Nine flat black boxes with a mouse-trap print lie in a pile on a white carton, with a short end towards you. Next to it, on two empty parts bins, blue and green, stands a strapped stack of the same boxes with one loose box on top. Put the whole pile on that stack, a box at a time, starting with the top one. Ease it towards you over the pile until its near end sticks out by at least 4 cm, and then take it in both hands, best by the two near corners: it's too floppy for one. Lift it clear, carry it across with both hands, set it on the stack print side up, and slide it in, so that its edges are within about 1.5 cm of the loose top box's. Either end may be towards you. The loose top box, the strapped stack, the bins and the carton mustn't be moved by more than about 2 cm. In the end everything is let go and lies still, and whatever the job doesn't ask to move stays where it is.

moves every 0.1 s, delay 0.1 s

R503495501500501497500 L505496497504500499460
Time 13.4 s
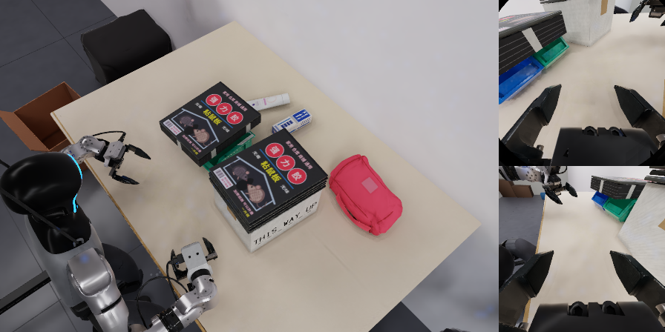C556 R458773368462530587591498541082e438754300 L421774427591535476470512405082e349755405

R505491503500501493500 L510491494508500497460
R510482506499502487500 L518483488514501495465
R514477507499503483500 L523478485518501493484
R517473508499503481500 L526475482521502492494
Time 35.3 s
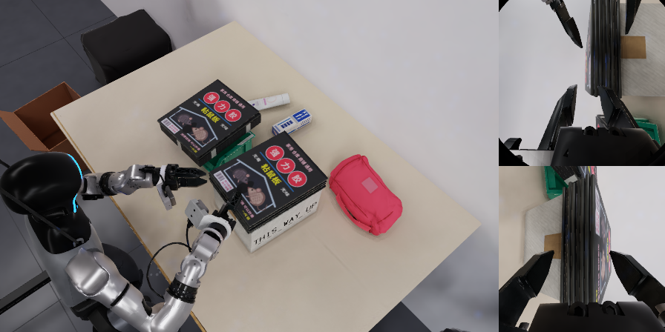C556 R489746384527541587541413529081e452747310 L472738398600500497500600499033e389763407

R505501496 L503500495
R503500496 L501500495
R502500496 L501500495
R502500496 L501499495
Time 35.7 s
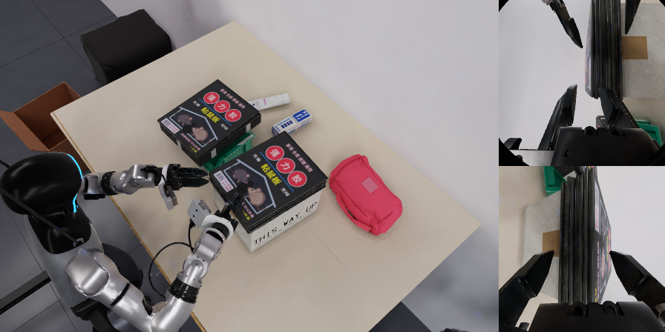C556 R490746384527542587541413529081e453747310 L473738398600501497499600499033e390762407

R502500496 L501499495
R502500496 L501500495
R502500496 L501499495
R502500496 L501500495
R502500497 L501499495
R502500498 L501499495
R501501498 L501500495
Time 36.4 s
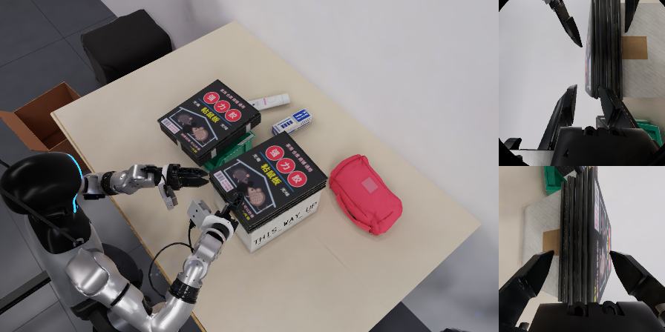C556 R490746384527542586541414529081e453747310 L473738398600501497499600499033e390762407

L501499495
L501499495
L501499495
L501499495
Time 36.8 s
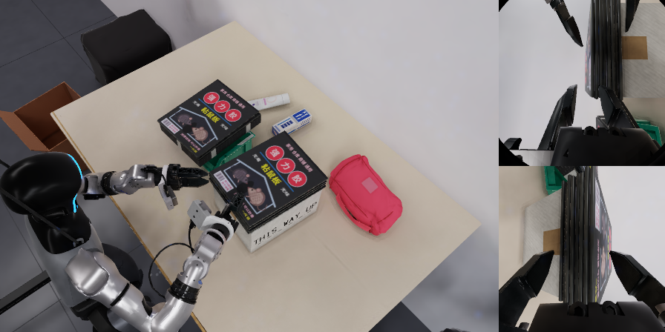C556 R491746383527543586541414529081e453747310 L473738398600500497500600499033e390762407

L501500495
L501500496
L501500497
L501500498
L501500498
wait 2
L500500498
R501505501 L502500499
R502510501 L504500500
R503514501 L505500501
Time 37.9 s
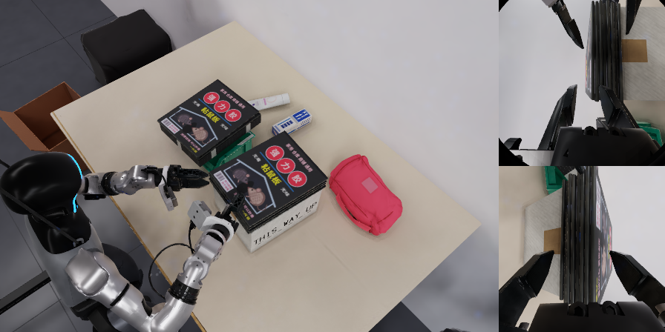C556 R491747383528543586542414529081e452747310 L474738397600500496500600499033e391762407

R503517501 L506501501
R496511497 L504500501
R488506492 L502500501
R477505485
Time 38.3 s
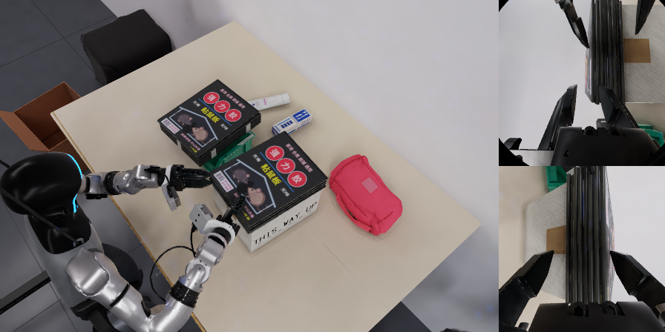C556 R491750383528541587541413527082e451748308 L475738397600500495499600499033e392762407

R472504482
R473503483
R476503486498500502500
R487492490500500499500
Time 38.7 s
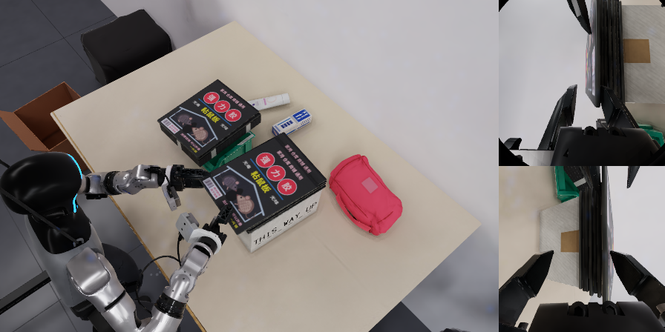C556 R483750377529540587540413527082e445749302 L475738397600500495499600499033e392762407

R497481492502499496500
R506475492506499492500 L499500500
R509475491509498489500 L497501499
R514485488511499485460 L494502498
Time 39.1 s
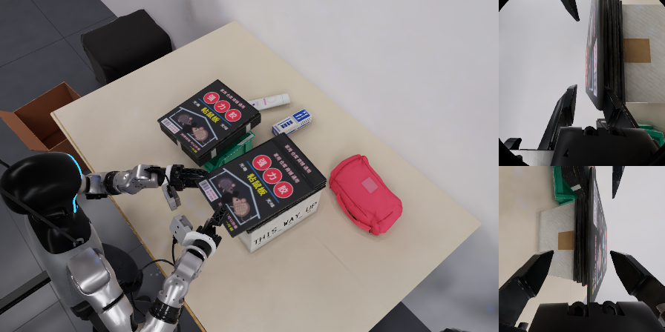C556 R481745374530538588536411526082e444748300 L475738397600500495500600499033e392762407

R515492487512498484460 L492503496
R512498490509499487465 L494502496501501500500
R510499491507499489484 L495502497
R508501493506499490494 L495503497
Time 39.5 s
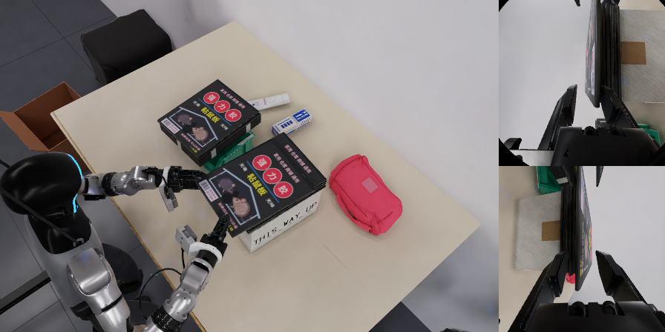C556 R486741370533519592519403513037e440751298 L474739396600500495500600499033e391762407

R508502492506499491500 L494503497
R507503493506499493500 L495503497
R505503495504499495500 L496502497500501500500
R504503495504500495500 L496502497
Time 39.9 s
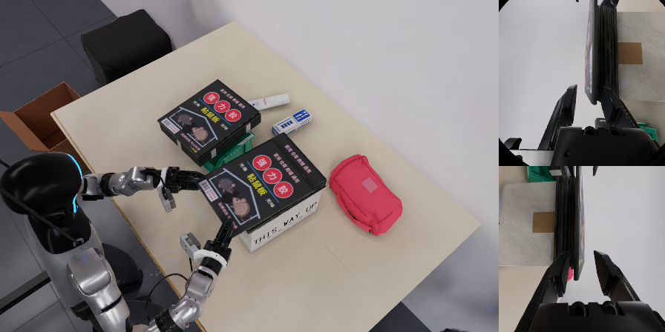C556 R489740368534509594508401506033e439752299 L472739396600500494500600499033e389763407

R505502495504500494500 L495502497
R505502495504500494500 L496502497
R503502497503499496467 L497502498501501500467
R501501499502499499467 L498502498501501501467
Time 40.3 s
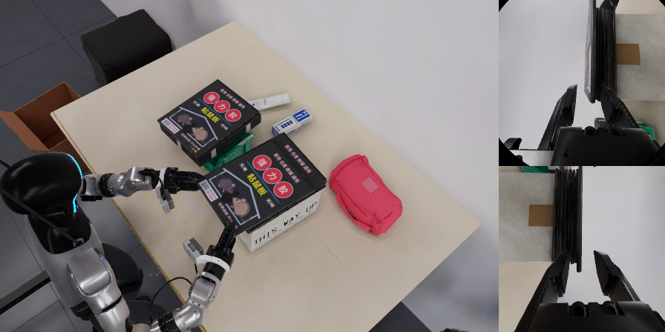C556 R491741366534503594502400502026e439753299 L471740395600500494500600498026e388763407

R500501500501500500481 L498502498501501501481
R500501501500500501494 L499501498500501500494
R500501501500500500494 L499500498500500500494
R499500501500500500494 L499500498500500500494
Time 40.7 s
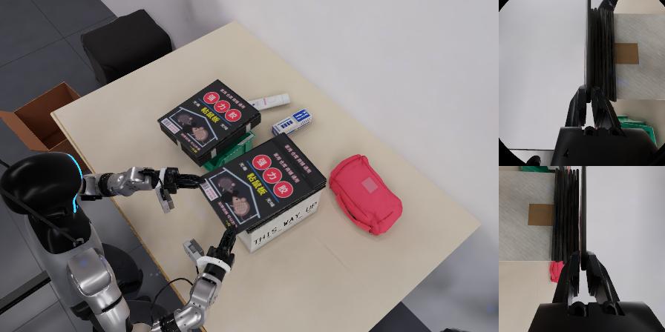C556 R491741366533502594501400502007e439753300 L471740395600501494499600499007e388763407

L499501498
L499501498
L499501498
L499501498
L498501498
L499501498
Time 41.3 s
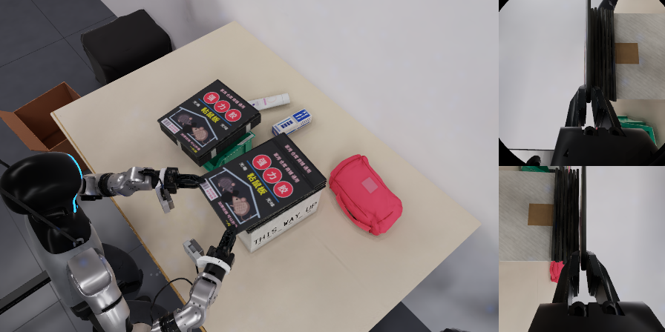C556 R491741366534502594501400502007e439753300 L471740396600501494499600499007e388763407

L499501498
L499501498
L499501498
L499501498
L499501498
L499500498
L499500498
L499500498
L499500498
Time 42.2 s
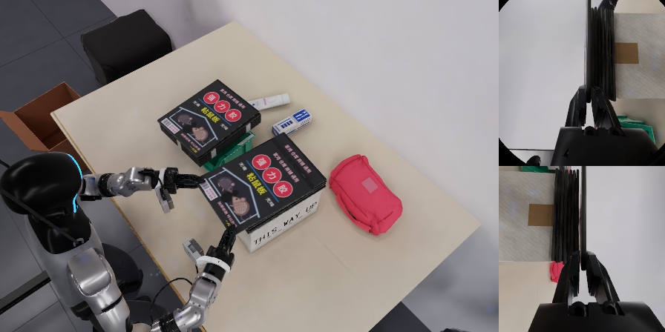C556 R491741366534502594501400502007e439753300 L471740396600500494499600499007e388763407

hold
hold
L500500498
L500500498
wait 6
R499490502 L499490501
R498480505 L497480503
R491478517501499500494 L489479515
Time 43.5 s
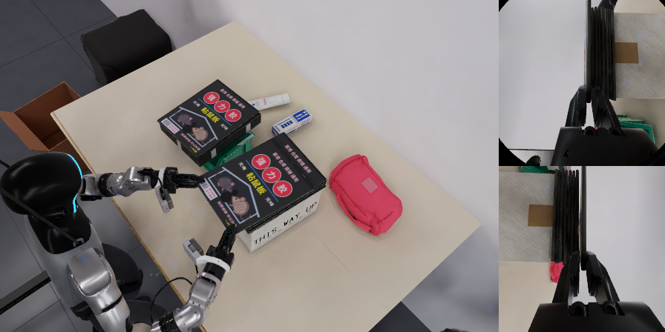C556 R490740366534502594501400502007e439753300 L471739396600501495499600499007e388763407

R484482527501497499494 L482483525500499499494
R479492534500497500494 L477491532500498499494
R478496536500497500494 L476496534499497500494
R477498538 L475497536
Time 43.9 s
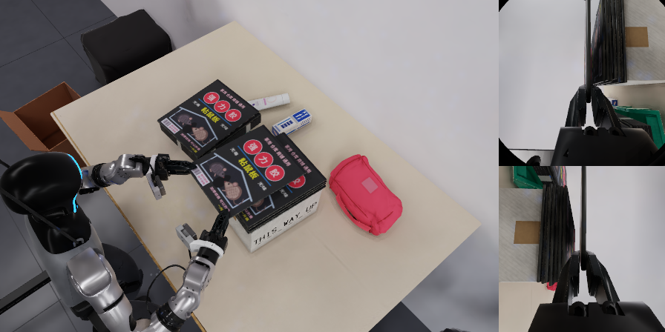C556 R485735375531502595502400502007e441754303 L465734404600501496499600500007e384761412

R484498527500498499494 L483497525
R484498527500498498494 L483497525499498499494
R482498530500497498494 L481498528
R477499537500497499494 L476498535499497499494
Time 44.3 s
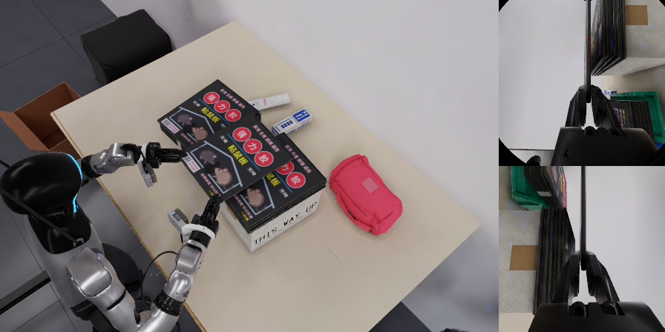C556 R479735385529502596502400502007e443757309 L458734414600501499499600499007e375758415

R483499526 L483498526
R483499527500498499494 L483498526
R481498531501497498494 L481498530500498499494
R476498538501496499494 L475497536500497499494
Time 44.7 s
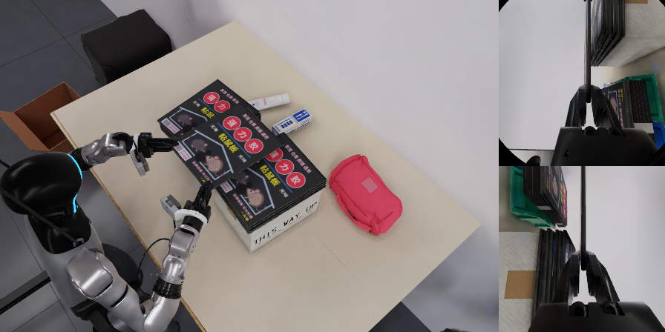C556 R473735395527503596502400502007e444760316 L451735423600501501499600499007e367756416

R482498527500497498494 L482497526
R482502527500497498494 L482500527500498499494
R480505531501497498494 L480504530500498499494
R476508538501496499494 L475506537500497499494
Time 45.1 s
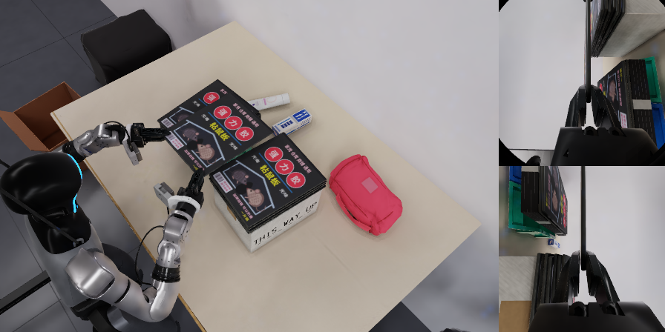C556 R468736405524503597503400502007e444761324 L445736432600501503499600499007e361753416

R481504527501497498494 L482503527
R482508525501497498494 L482507525500498499494
R481513527501497497494 L481513527500497499494
R478518533501496498494 L477518532500496499494
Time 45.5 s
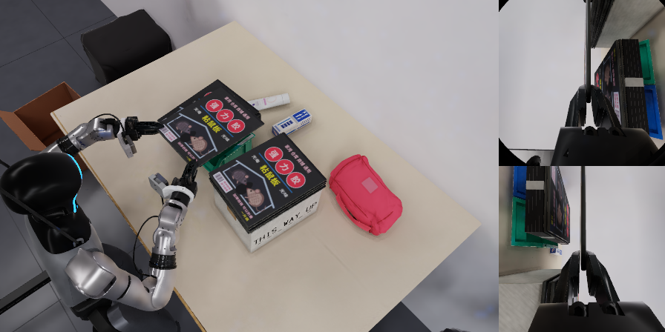C556 R462741414522503597503400503007e442763331 L439740441600502505498600498007e357751416

R483511524501497497494 L483511524501497498494
R482513524501497498494 L483513524501497499494
R481516526501497497494 L482516526501497499494
R484513522501497498494 L485513522
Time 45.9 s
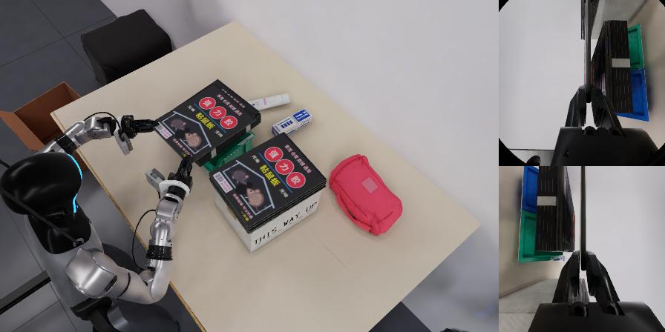C556 R458747422520504598503400503007e439764336 L433747448600502508499600498007e356750416

R489512513501498497494 L491512514
R492512507502498497494 L494512508
R493508505502498498540 L495509506501499499540
R493502504501498498540 L496503506501499499540
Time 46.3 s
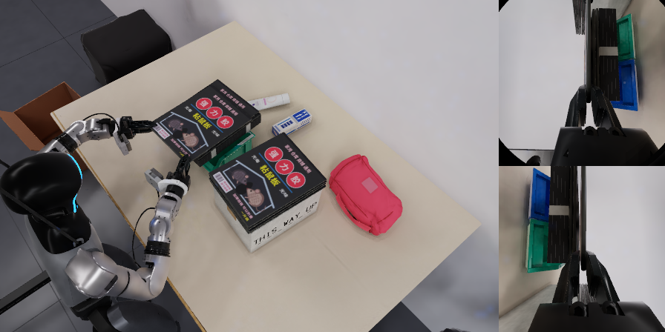C556 R456753426520503598502400503007e438765338 L431752451600502508499600498007e357750417

R493498503501498499529 L496497510500496499538
R493498503500498499509 L496495511500496499518
R494498503 L496495510500496498506
R494498503 L496494510500496498500
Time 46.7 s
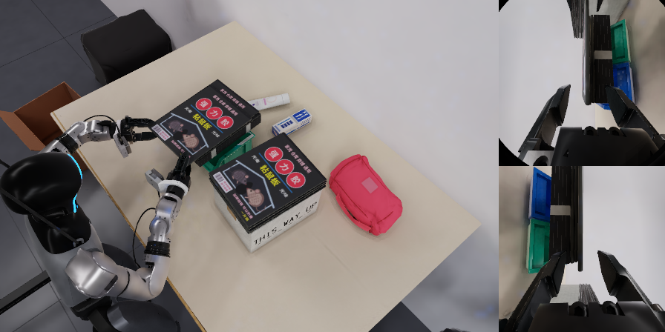C556 R456754426520502598502400502045e437765338 L431754450600502505498600499053e358750417

R494498503 L496494511500496498500
R494498503 L496494511500496499500
R485499496 L488496503500495499500
R478501488 L480496494501495499500
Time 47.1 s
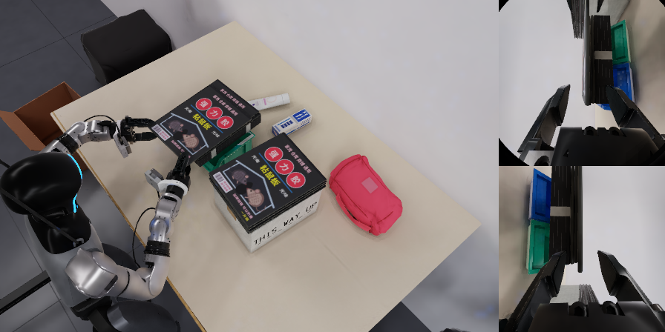C556 R455754426519502598502400502045e437765337 L431755450600502505498600498054e357751416

R473500482 L475493488501495497500
R473498481 L476490488502496496500
R482497487501499498462 L484489496502496496460
R490496494501499498462 L492488504502496497460
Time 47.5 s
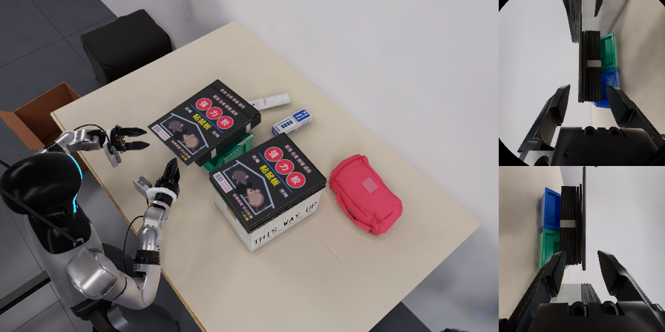C556 R447755421518502598502400502038e433768333 L424756442600503506497600497047e350751410

R496498499500500499475 L496491509501496498466
R497499500500500500495 L495494510500496498486
R498499500 L495495511500496499500
R497499500 L495495511500495499500
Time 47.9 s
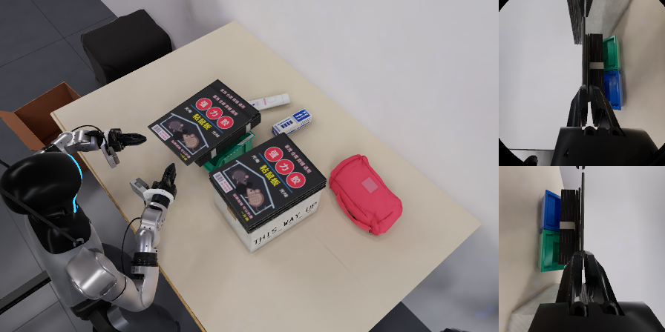C556 R446754420518502598500400502003e432768332 L424755441600502505498600499005e349751409

R497499500 L495495511500495499500
R497499500 L495495511500495499500
R504499505 L501495516500492499500
R510499511 L508495522500488499500
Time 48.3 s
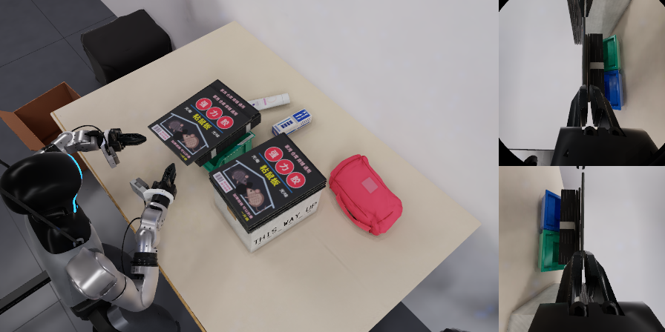C556 R446754420518502598500400502003e432768332 L424755442600502506498600499004e349752409

R516500516 L513495526500485498500
R517502515 L513498525500485500500
R515502513 L510499523500486501500
R513502511 L507499521501488501500
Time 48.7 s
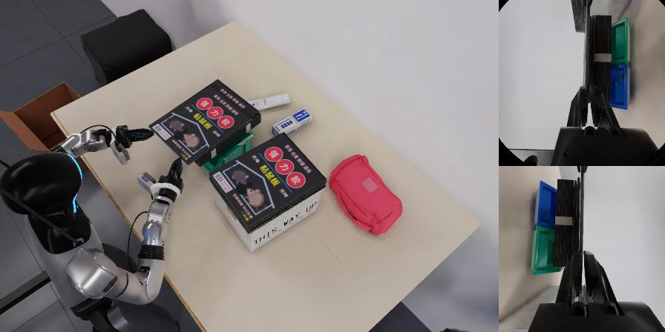C556 R451754425518502598499400502003e435766336 L429754447598500518500600498004e353755409

R509501508 L503499517501491500500
R508501506 L501499515500492500500
R507500505 L501499514500493500500
R508500506 L501498515500492500500
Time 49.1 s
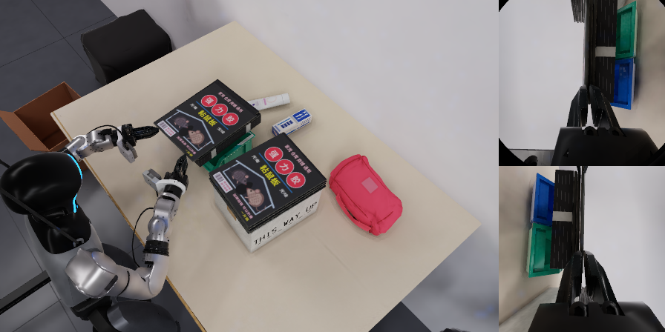C556 R454754428518502598499400502003e437765339 L432754450597501524500600499004e356757409

R508500506 L501498515500492500500
R508500506 L501498515500492500500
R506500505 L501497513501493500500
R504500503 L498498511501495500500
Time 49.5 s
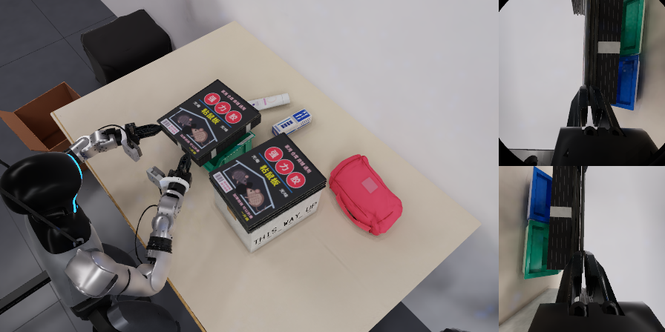C556 R456754430518502598499400502003e438764340 L435754452596501529500600499004e358758410

R502500501 L496498510500496500500
L496498509500496500500
L495498510500496500500
L495497509500496500500
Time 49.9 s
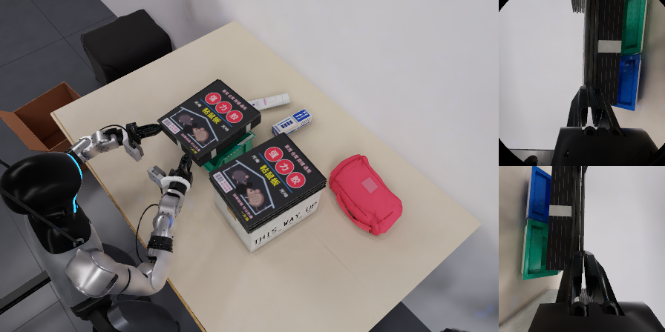C556 R456754430518502598500400502003e439763341 L435754452595501530499600499004e358758410

L495497509500496499500
L495497509500497499500
L495497509500497499500
L495497509500497500500
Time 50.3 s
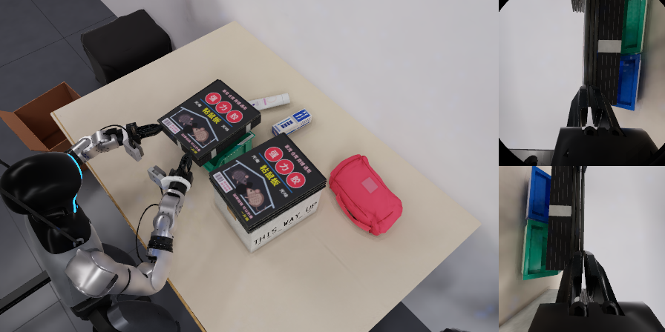C556 R457754430518502598500400502003e439763341 L435754452595501530499600499004e358758410

L495497510500496499500
L495497510500496499500
L495497509500496499500
L495497509500496499500
L495497509500496499500
L496497509500497499500
L496497509500497500500
L495497509500497500500
L495497509500496500500
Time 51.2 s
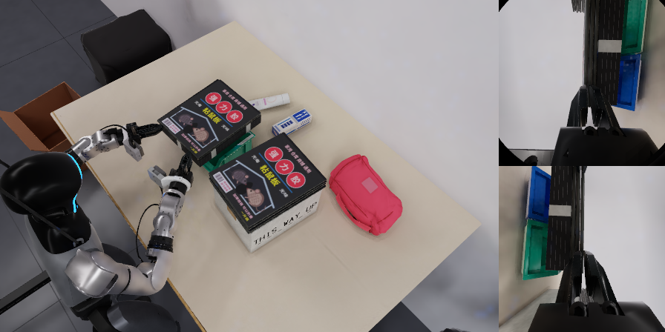C556 R457754430518502598500400502003e439763341 L435754452595501530499600499004e358758410

L495497509500496499500
L495497509500496499500
L495497509500496499500
L495497509500497499500
L495497509500497499500
L495497509500497499500
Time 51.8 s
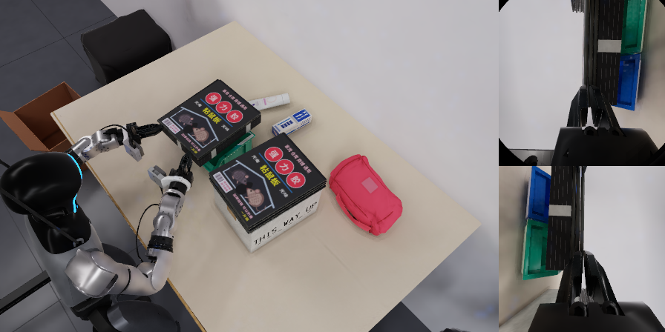C556 R457754430518502598500400502003e439763341 L435754452595501530499600499004e358758410

L495497509500496499500
L495497509500496499500
R493499493 L489495500500497499500
R486498485 L482494491
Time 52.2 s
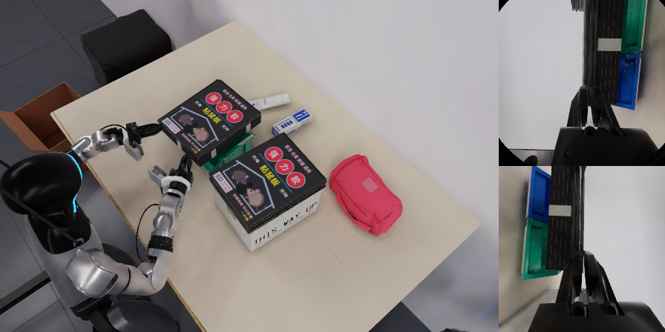C556 R457754430518502598500400502003e439763341 L435755453595501531499600499004e358758410

R490495475498501502540 L489490478500500499528
R498491469497502503540 L500487471501502498528
R504491473498502503540 L505487473501502498517
R508491473498503505540 L508491472501503500500
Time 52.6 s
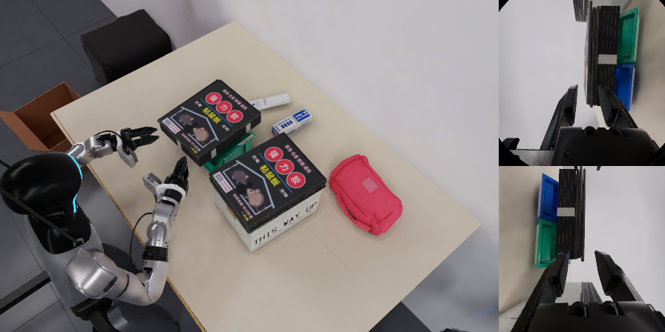C556 R455754422520507598504400506043e437765334 L433752444596500528500600499031e354759405

R511493472496503506533 L512493470500504501500
R513493468495504507517 L515493466500505501500
R509494477497502505500 L510496477
R511493478498502505500 L512495477500503501500
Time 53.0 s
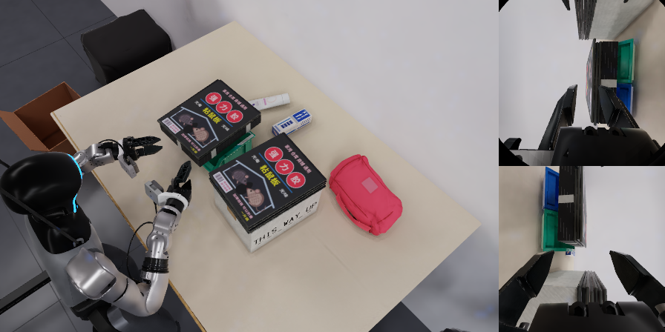C556 R458752412522513597511401511081e438765328 L437749433598500522501600499032e355761402

R515494476496503506500 L516495475500503501500
R519494471495504507500 L521493468500505500500
R513495479497503505500 L514497478
R514495479497503505500 L515498478500503501500
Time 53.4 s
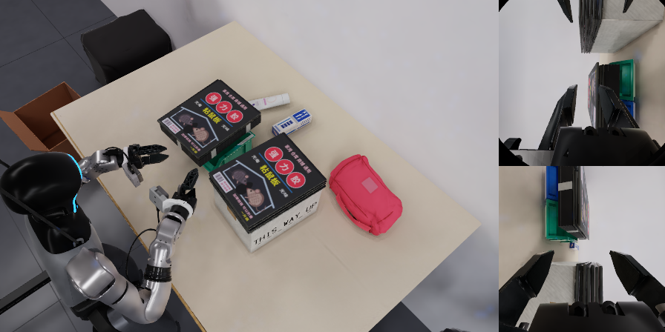C556 R463750404525519595518403515081e440764323 L443746423599499516501600499032e360764400

R517495477496503506500 L519497475499504501500
R522493472494504507500 L524494469499505501500
R516495479496503505500 L516498478499503501500
R517495479496503505500 L517498478500503502500
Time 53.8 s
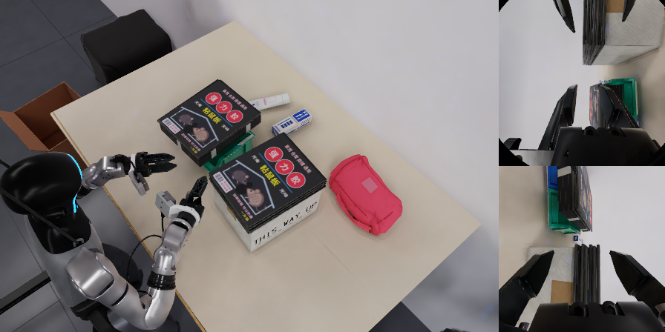C556 R468749398526526593524405519081e442762319 L450744415599499510501600499032e366766400

R519495477496503506500 L520497476500504501500
R524494473495504507500 L525494470500505501500
R518496480496503505500 L517500479499503502500
R521498484496503504500 L520502484499503502500
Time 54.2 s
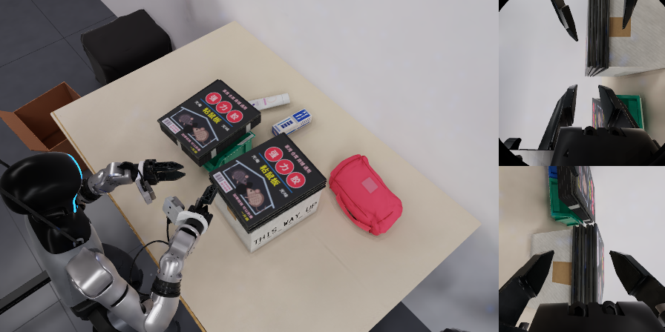C556 R475747390527533591532408524081e445759315 L457741404600499503501600500032e375768399

R523500487496503504500 L523501487499503502500
R526501487496503504500 L526499486499503501500
R523502488497503504500 L521502489499502502500
R519502489497502503500 L517502491
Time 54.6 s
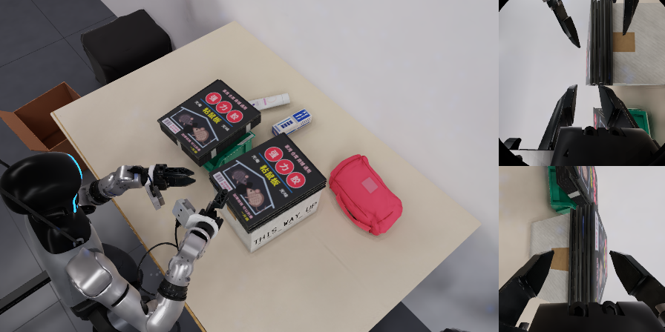C556 R482747386527538588537411527081e447756314 L465740399600499498501600500032e383768399

R516502492498502502500 L514502494499501502500
R514501494 L512501496
R512501495499502501500 L511502498
R512500495 L510501498499501501500
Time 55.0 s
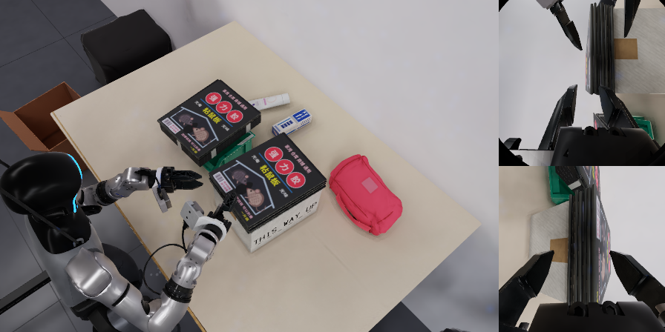C556 R486748384526541587540413529081e449754314 L469740397600500497500600500032e387767398

R512500495499502501500 L509501499
R512500495 L509500498
R511500495498502500500 L509499498
R508499496 L506499498
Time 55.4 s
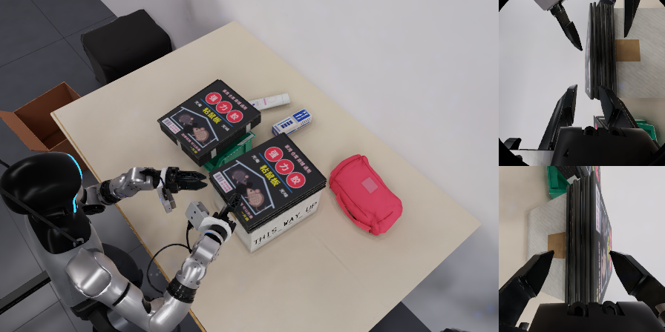C556 R489748384527542587542414529081e450753314 L472740396600501496499600500032e390766399

R505499496 L503500500
R503500497
R503500497
R503500497
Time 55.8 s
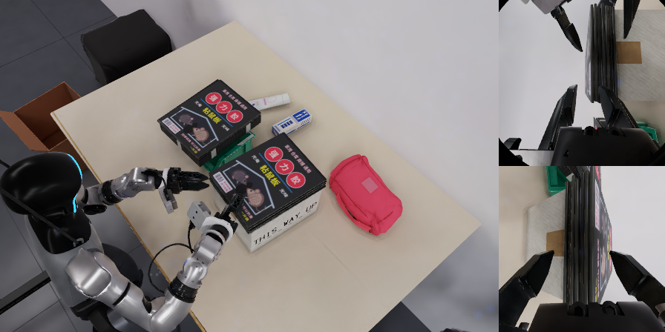C556 R490748384527543586542414529081e451753314 L473740396600501495499600500032e391766399

R503500497
R503500497
R503500497
R502500498
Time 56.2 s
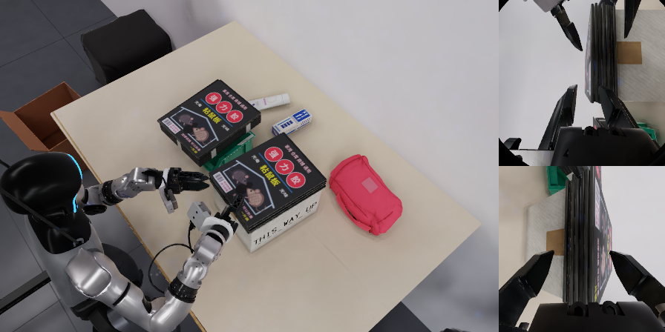C556 R490748383527543586542414530081e451752314 L473740396600501496499600499032e391766399

R502500498
R501500498
R501500498
R501499499
R501499499
R501499499
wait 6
R501505500 L502500501
R502510501 L503500502
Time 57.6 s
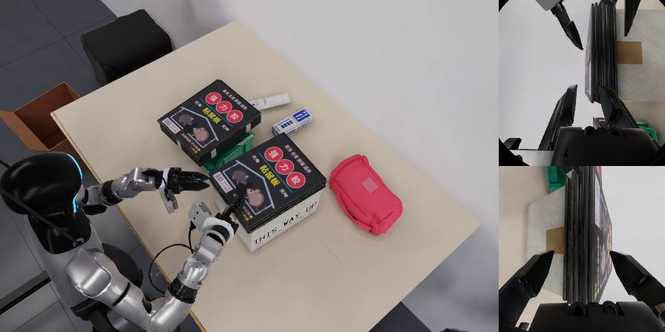C556 R491748383528543586542414530081e451752314 L474740396600501496499600499032e391766398

R502515501 L504501503
R501517502 L504501504
R494512498 L503500503
R487507493 L501500502
